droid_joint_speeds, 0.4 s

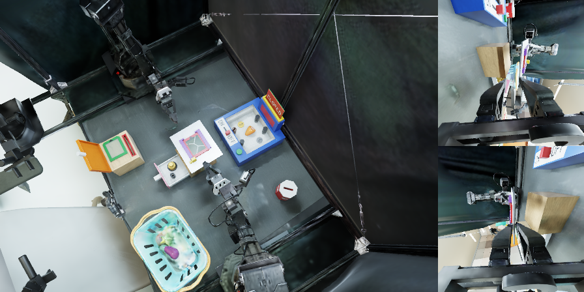R joints -18 -1 62 -21 -54 98, 57 -62 174, 1 99 -15, 3 -15 -99, 4. L joints 26 -7 80 26 -64 -98, 46 158 135, 3 -98 -20, 2 -20 98, 29. Camera -33 -301 1193, 15 26 -95, 86 -50 0

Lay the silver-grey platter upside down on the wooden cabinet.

[0.00, 0.81, -0.02, 0.04, -1.02, -0.24, 1.00, 0.00, 0.01, 0.00, -0.01, 0.00, 0.02, 0.50]
